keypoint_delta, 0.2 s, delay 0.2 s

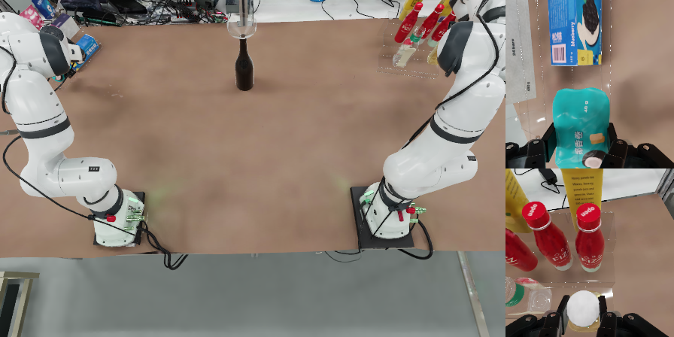R 824 909 954, 8 87 49, 99 -1 -15, 36. L -886 1063 903, -50 83 24, 74 55 -38, 57. Camera 1158, 0 93 37, 100 1 0

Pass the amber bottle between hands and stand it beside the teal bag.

R500499502537499495466500506 L500502501498498501504503498
